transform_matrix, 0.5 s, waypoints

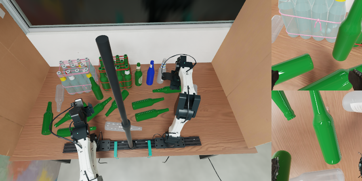R 371 -305 213, 26 9 -96, 95 -21 24, 90. L 215 319 212, 86 28 -43, 30 -95 -1, 90. Camera -200 -23 1008, 55 -1 -84, -4 -100 -1
right matrix: 0.178 0.949 0.259 0.371 0.974 -0.207 0.091 -0.305 0.140 0.236 -0.962 0.213; gripper: 0.090
left matrix: 0.410 0.303 0.860 0.215 0.119 -0.953 0.279 0.319 0.904 -0.012 -0.427 0.212; gripper: 0.090

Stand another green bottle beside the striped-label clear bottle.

right matrix: -0.030 0.990 0.138 0.417 0.991 0.048 -0.124 -0.314 -0.129 0.133 -0.983 0.146; gripper: 0.091
left matrix: 0.411 0.304 0.859 0.215 0.120 -0.953 0.279 0.319 0.904 -0.012 -0.428 0.212; gripper: 0.091
